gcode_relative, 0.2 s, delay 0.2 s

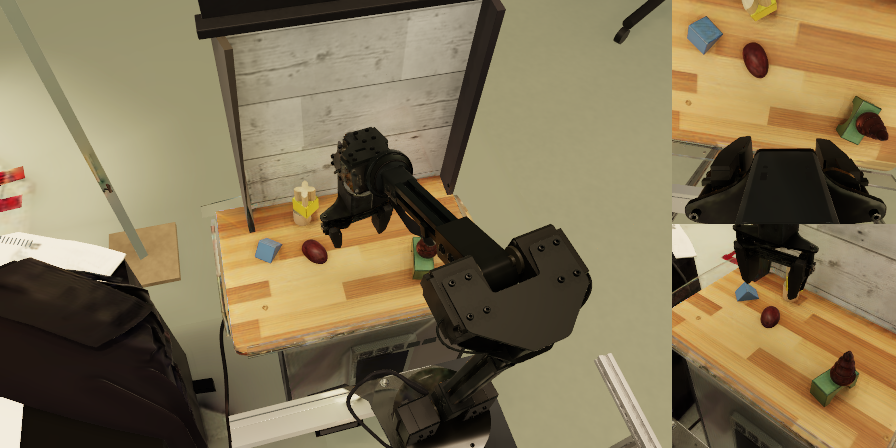R 247 34 135, -1 -1 -100, 17 -99 1, 52. Camera -142 156 744, 55 -13 -83, -23 -97 0

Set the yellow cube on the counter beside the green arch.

G91 G1 X19.3 Y6.5 Z0.7 A0.4 B-1.5 C3.5 S52.0
